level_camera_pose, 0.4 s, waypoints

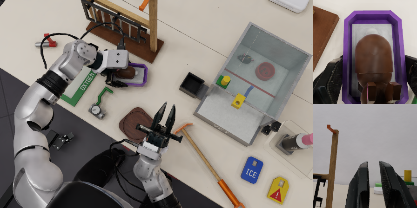R 28 649 148, 29 -60 75, 91 -6 -41, 15. L -90 820 291, 64 77 -6, -9 0 -100, 68. Camera 849, 0 97 24, 100 0 0
R507662287529440575591494459015 L477705323564577494491500400068

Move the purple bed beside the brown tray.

L489705315563577491488499401027
